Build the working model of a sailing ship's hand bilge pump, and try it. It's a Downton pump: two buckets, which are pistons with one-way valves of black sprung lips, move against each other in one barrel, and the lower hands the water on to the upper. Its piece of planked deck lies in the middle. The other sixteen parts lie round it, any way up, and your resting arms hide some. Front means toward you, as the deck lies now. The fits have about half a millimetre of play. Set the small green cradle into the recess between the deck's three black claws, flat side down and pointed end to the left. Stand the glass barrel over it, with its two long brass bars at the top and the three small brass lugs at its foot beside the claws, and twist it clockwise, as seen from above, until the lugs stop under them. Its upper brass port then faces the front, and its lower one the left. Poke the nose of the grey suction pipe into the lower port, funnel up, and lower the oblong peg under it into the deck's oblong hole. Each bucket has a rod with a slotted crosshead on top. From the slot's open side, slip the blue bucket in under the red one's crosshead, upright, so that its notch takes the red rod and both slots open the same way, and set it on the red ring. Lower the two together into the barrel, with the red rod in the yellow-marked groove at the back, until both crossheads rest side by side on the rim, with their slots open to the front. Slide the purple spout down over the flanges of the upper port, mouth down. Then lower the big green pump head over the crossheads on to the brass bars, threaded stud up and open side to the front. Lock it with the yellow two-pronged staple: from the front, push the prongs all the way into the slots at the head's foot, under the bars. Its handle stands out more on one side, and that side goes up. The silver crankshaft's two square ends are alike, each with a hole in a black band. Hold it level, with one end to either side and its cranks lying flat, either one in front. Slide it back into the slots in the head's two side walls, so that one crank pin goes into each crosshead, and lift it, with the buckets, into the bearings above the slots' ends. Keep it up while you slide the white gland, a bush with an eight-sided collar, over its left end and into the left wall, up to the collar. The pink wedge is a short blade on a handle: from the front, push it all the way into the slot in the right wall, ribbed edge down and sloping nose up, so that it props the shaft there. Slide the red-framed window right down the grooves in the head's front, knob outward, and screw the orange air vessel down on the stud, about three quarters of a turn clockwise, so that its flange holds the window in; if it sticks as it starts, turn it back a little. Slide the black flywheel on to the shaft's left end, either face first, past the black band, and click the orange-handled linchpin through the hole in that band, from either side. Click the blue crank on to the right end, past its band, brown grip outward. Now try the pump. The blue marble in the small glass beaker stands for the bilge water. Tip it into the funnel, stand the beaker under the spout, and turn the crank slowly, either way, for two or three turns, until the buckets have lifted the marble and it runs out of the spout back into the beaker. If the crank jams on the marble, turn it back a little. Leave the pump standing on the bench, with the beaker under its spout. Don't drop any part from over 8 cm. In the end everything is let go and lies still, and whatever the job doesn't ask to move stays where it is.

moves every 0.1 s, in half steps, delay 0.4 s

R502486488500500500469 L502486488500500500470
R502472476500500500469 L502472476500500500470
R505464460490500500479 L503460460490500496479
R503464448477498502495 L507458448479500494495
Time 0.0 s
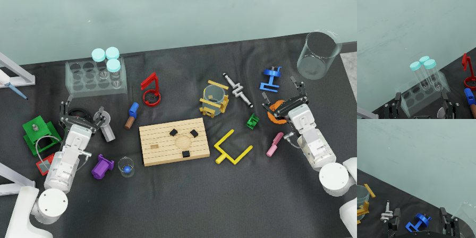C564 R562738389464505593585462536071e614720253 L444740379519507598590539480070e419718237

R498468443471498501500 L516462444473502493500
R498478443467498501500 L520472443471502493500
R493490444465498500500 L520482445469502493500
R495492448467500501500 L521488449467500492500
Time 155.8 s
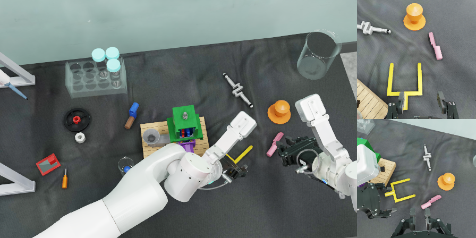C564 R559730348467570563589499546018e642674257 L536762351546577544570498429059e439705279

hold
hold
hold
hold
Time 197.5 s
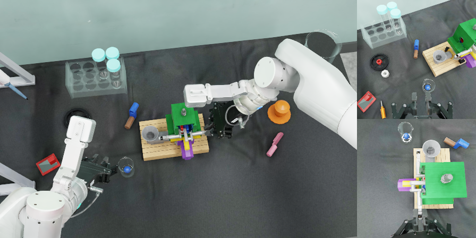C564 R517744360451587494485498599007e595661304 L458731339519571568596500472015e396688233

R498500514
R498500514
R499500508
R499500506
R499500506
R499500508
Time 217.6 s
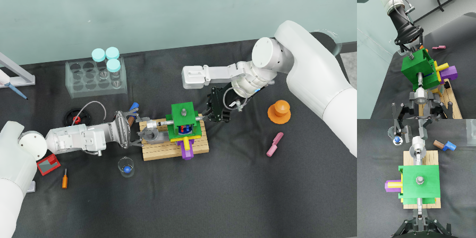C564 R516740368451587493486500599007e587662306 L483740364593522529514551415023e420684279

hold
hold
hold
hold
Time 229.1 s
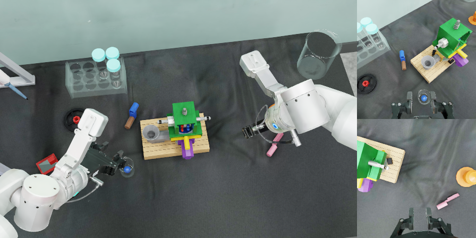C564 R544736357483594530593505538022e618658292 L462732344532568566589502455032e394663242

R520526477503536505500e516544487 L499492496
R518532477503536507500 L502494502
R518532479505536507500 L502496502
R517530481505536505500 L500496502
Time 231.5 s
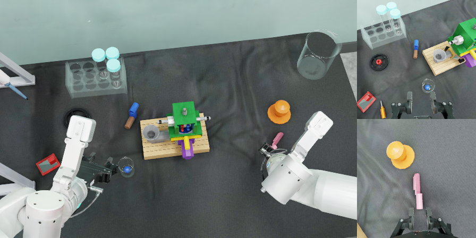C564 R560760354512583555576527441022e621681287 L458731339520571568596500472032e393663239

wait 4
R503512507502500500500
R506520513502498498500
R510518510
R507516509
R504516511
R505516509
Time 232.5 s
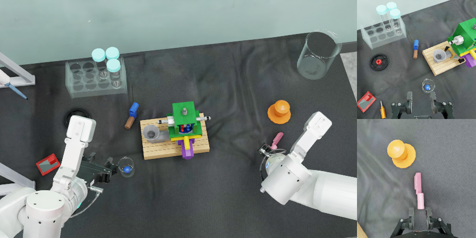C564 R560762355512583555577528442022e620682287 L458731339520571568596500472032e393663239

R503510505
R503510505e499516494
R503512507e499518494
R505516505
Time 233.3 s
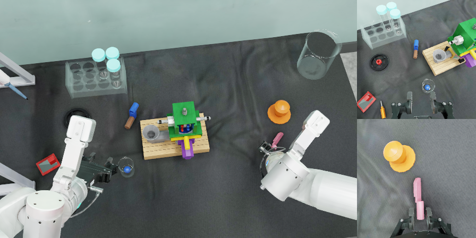C564 R561767358512583555577527442022e619685287 L458731339520571568596500472032e393663239

hold
hold
R502500502502500500478
R502500502502500500478
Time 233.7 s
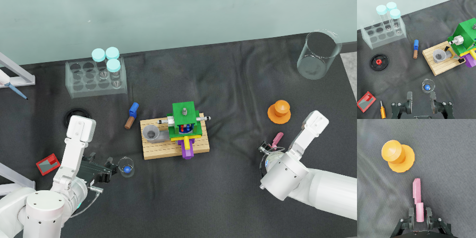C564 R561768358512583555577527442022e619686287 L458731339520571568596500472032e393663239

R502500498500500500488
R502500498500500500489
R502500500500500500488
R502500500500500500488
hold
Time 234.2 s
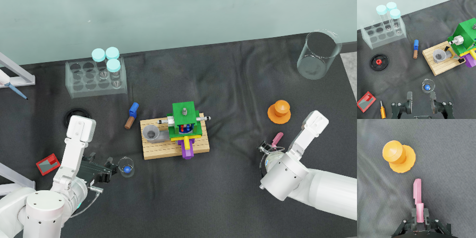C564 R561768358512582556577528442012e619686287 L458731339520571568596500472032e393663239

hold
R500486500
R500474500
R499466504
R499466504
R499478504
R499488504
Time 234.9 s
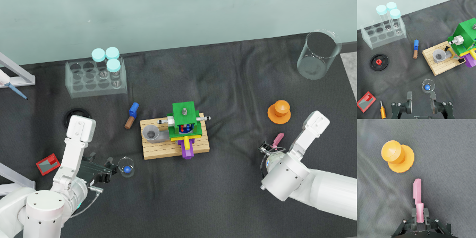C564 R561766358512583555577527442012e619685287 L458731339520571568596500472032e393663239

R500494502
R500496502
R500496502
R500496502
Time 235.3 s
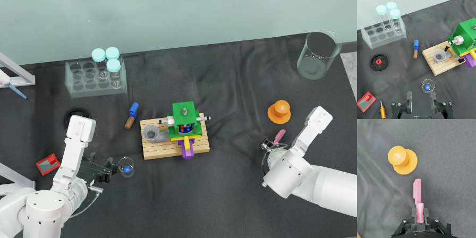C564 R561762358512582556577528443012e620683287 L458731339520571568596500472032e393663239

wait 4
R496476497499496504490
R491450494499490506490
R471436481502480513490
R449436463503472519490
R443454456503470521490
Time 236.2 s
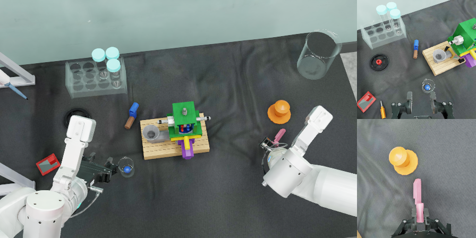C564 R560761357510583555577528443012e622682286 L458731339520571568596500472032e393663239

R446468458503474519490e526510466
R456482462502480513490e517520472
R451494457502480514490
R443496456503476517490
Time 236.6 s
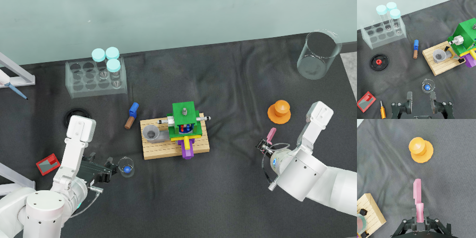C564 R551749351491582556582538458012e627679281 L458731339520571568596500472032e393663239

R450496461502478513490
R449498463502478513490
R440496461503476517490e503524482
R451500463504480513490e503526482
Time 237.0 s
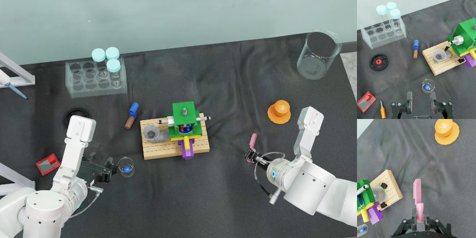C564 R540745344473579556583548473012e630681277 L458731339520571568596500472032e393663239

R447504469504478515490
R438504471505474517490
R455504480504482513490
R464506498502484513490
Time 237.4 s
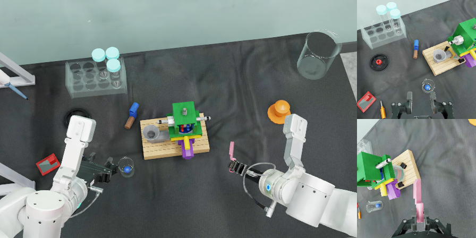C564 R530743338457573553581557487012e631683274 L458731339520571568596500472032e393663239

R463504514504482513490
R470504519504486511490
R478504512503490509490e489520502
R487504514501494504490e492518501
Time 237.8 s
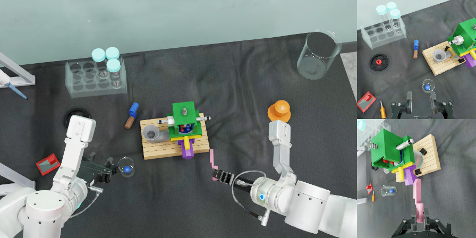C564 R519743334442566547575566501012e631686274 L458731339520571568596500472032e393663239

R493506515
R493502515
R494500513
R493498515502498502490
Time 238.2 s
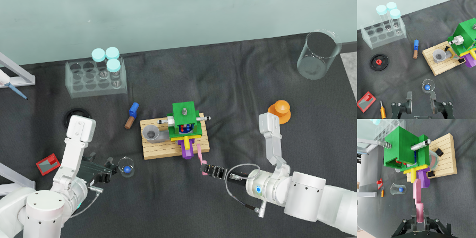C564 R515743338435561544571570509012e629687275 L458731339520571568596500472032e393663239

R495500515
R496500513
R497498508
R495498503
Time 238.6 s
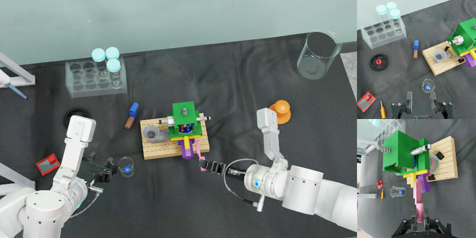C564 R514743341434561544571570509012e628689276 L458731339520571568596500472032e393663239

hold
hold
hold
hold
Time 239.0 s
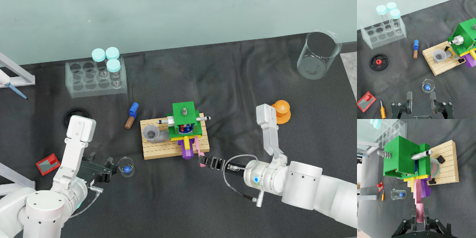C564 R514743343434561544571570509012e627689276 L458731339520571568596500472032e393663239

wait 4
R501500504500500502490
R501500508499502504490
R502500511
R501502508
R499502506
R499502506
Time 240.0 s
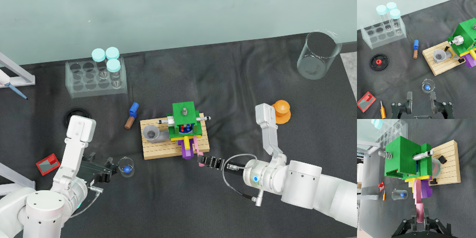C564 R514743344433560544570571509012e627689277 L458731339520571568596500472032e393663239

R499500506
R501500506
hold
Re499510496
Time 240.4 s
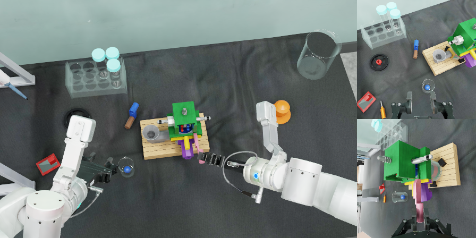C564 R514743345433559544569572509012e627689277 L458731339520571568596500472032e393663239

Re499510496
R500506498
hold
hold
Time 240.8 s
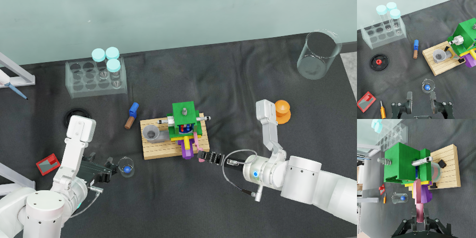C564 R514743346433559544569572509012e626689277 L458731339520571568596500472032e393663239

hold
hold
hold
hold
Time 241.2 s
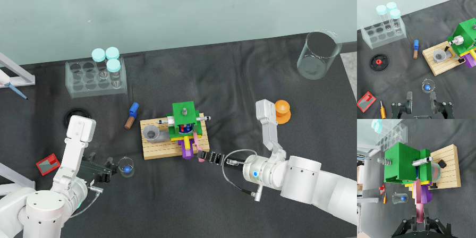C564 R514743346433559544569572509012e626690277 L458731339520571568596500472032e393663239

R501500508500498500508
R499500518
R498500524
R498498526
R498498524502500500500
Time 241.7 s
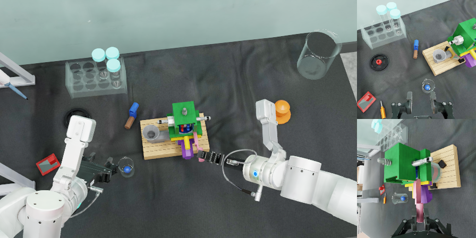C564 R514743346433560544569571509012e626691277 L458731339520571568596500472032e393663239

R500496522
R502496525
R504496525
R504496525e492512501
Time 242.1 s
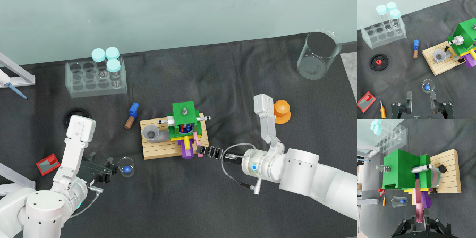C564 R513744349432560543569572510012e624691279 L458731339520571568596500472032e393663239

R504496525e492512501
R502498523
R501498518
R503498519
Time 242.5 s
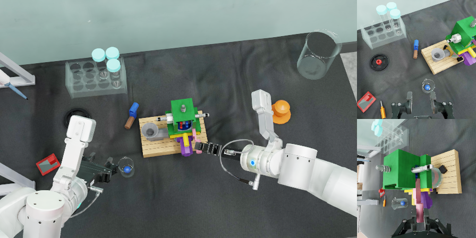C564 R512744352432560543569571511012e623691280 L458731339520571568596500472032e393663239

R505496519
R506496515
R506496513
R506496511
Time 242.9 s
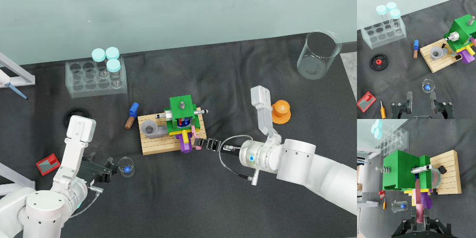C564 R512744354432560543569572510012e622693280 L458731339520571568596500472032e393663239

R506496511
R506496511
R506496511
R506496511
R504496511
R504496511
R506496511
R506496511
R506496511
R506496511
R504496515496496501500
R501498518492490501500
R502496525496496499500
R502496527
R502496525
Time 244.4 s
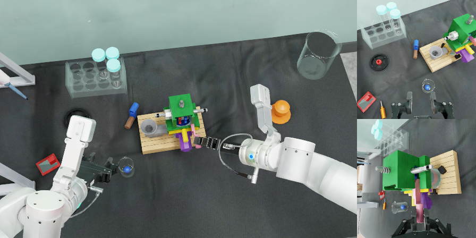C564 R512744355431560540569572510013e621693281 L458731339520571568596500472032e393663239

R502498525
R502496525e487512502
R504496523e490514500
R503498519
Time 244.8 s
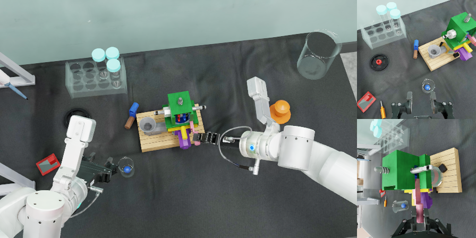C564 R511744357430561537568572511013e619692283 L458731339520571568596500472032e393663239

R501498516
R502498513
R504498511
R505498509
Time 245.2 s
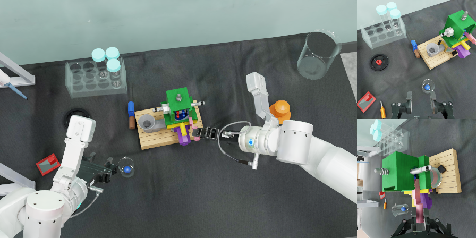C564 R511744360430561537569572511013e617694284 L458731339520571568596500472032e393663239

R505498509500502500508
R505498509
R505498509
R505498509
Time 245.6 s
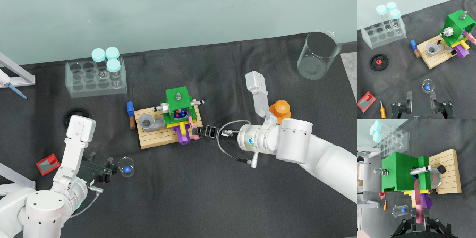C564 R511744360430561537568572511013e617694284 L458731339520571568596500472032e393663239

R505498509
R505498509
R505498509
R505498509
R505498509
R505498509
R505498509502502498514
R505498509502502498508
R503498494
R499500480
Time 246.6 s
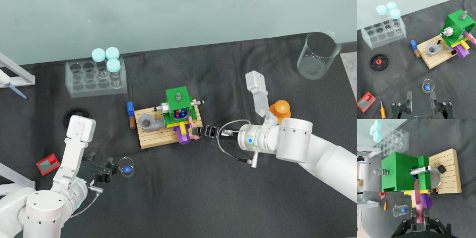C564 R511744360430561537568572510013e617694284 L458731339520571568596500472032e393663239

R501504482
R503508482
R503506482
R503506480e507514485
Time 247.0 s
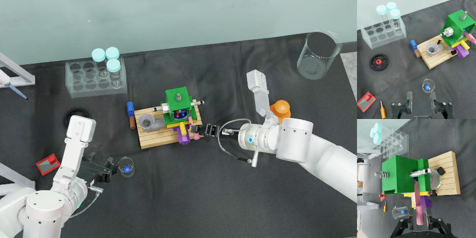C564 R511743360430561538569572511021e617694284 L458731339520571568596500472032e393663239

R503506482e505516485
R501506480
R501506480
R502504486
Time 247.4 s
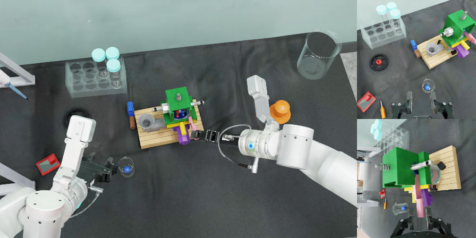C564 R511744357431561538569572511021e619695282 L458731339520571568596500472032e393663239

R501504492
R503502496
R503502496
R502502498
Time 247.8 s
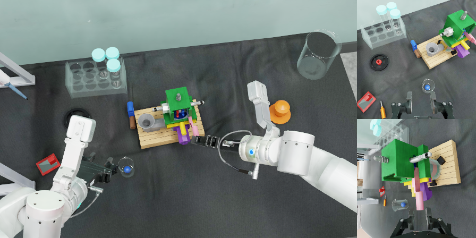C564 R511744354430561538569572511021e619696280 L458731339520571568596500472032e393663239

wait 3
R500502498500500500478
R500500498500500500479
R500500500500500500488
hold
hold
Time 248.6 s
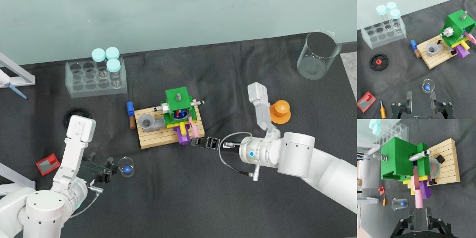C564 R512745354431561538569572511012e620696280 L458731339520571568596500472032e393663239

hold
R497500506
R496500511
R493496515
R493496517
R493496519
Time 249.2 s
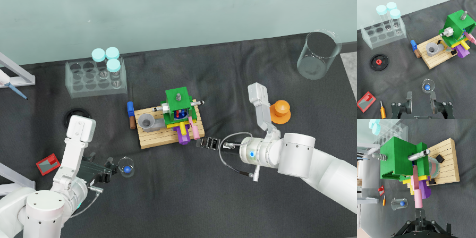C564 R512745354431561538569572510000e619696280 L458731339520571568596500472032e393663239

R496496522
R497496516
R497498516
R497498518
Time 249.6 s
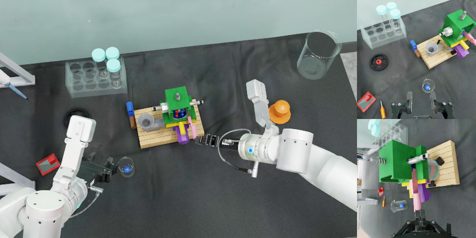C564 R511745356431562537569572511000e618696281 L458731339520571568596500472032e393663239

R499498516
R500498512
R501498508e494508497
R501498506e496508497
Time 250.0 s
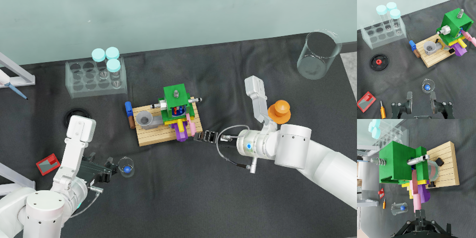C564 R510745359430561537569572511000e617697282 L458731339520571568596500472032e393663239

hold
hold
hold
hold
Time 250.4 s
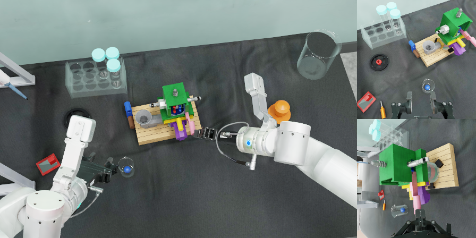C564 R511744360431561538569572511000e616697283 L458731339520571568596500472032e393663239

hold
R495500503
R494500509
R494500513
R493500515
R495500517
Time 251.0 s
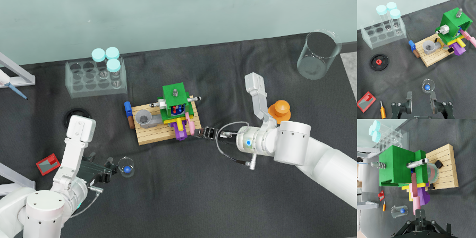C564 R510744360431561538569572511000e615697283 L458731339520571568596500472032e393663239

R495500517
R498500514
R503500509
R503500507
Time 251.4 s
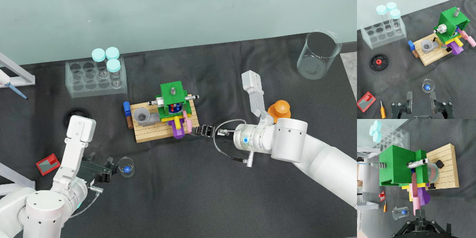C564 R508745362430561537569572511000e614698284 L458731339520571568596500472032e393663239

R503500507
R505500507
R505500507
R503500507
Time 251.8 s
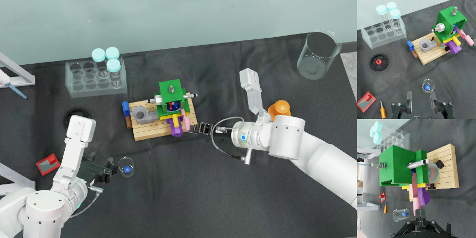C564 R508745363430561537569572511000e613698284 L458731339520571568596500472032e393663240

R505500507
R505500507
R505500507
R503500507
R503500507
R505500507
R515494492 L516498515500496500532
R526488480 L533494532500492500532
R530488469504502501500 L551486543500490500522
R528490466506506499500 L559482549500488500506
R524492468506506499500 L555482544500490500500
R521494463510510500500 L556480542502490500500
R521496459514514500500 L556478542502486500500
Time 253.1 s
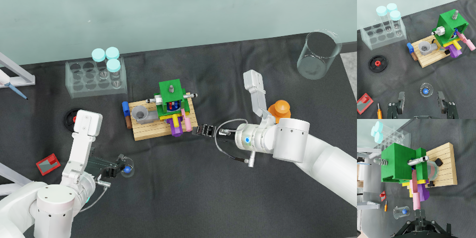C564 R511742360430560539569572511000e617697282 L463730344515572568598500478063e396664248

R519498448514514500500 L564478543500486498500
R517502450514514500500 L563478545500484498500
R515502450514514500500 L561478547502482500500
R513504447512514500500 L561478545502484500500
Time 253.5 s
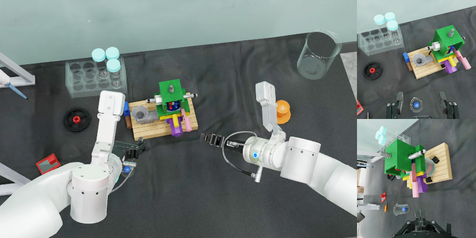C564 R515740353433556549569571512000e623697275 L473727352508572569599501487064e403664264

R512504455508510499500 L559484549502482498500
R509504461506506499500 L556490554502480498500e581484562
R511502469506506499500e509506473 L556494554502482500500e584482557
R508504479e505506481 L536502553504486503500
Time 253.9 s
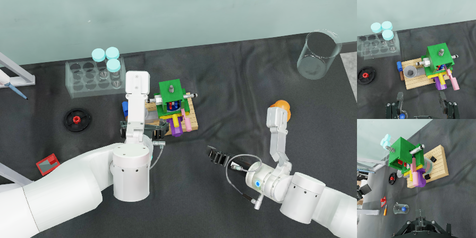C564 R517739345439549562570570512000e628697268 L485723361500572570600501500064e416664279

R506504491 L523516546502488500500
R504500501 L510522538500488500500
R504500503 L509520528500492500500
L507514519
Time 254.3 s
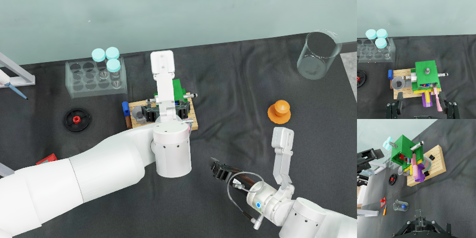C564 R518739339441547566570570513000e630698264 L495722371492570571599500512064e430664289

L502516514500496500500
L498516514
L496516511e510498504
L496514510e508496503
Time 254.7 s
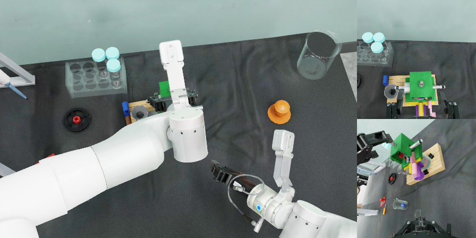C564 R519739339442547566570570512000e630699263 L497725377488570570598500518064e437665293

L496510511
L498510512
L496508510
L497508504
